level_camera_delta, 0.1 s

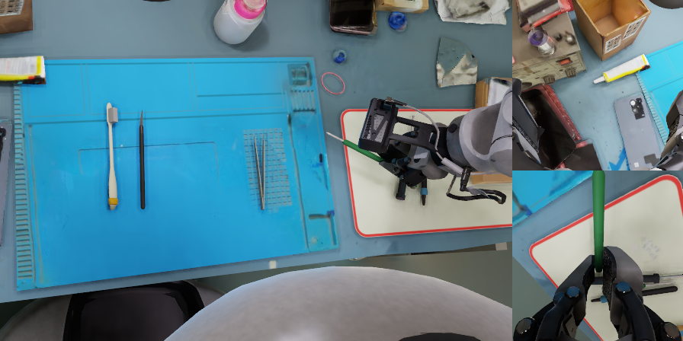R 481 789 170, -21 98 1, 36 7 93, 7. L -158 633 205, 19 58 79, 97 1 -23, 121. Camera 852, 32 93 17, 95 -33 0

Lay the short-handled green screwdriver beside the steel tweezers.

R477501490498518501494
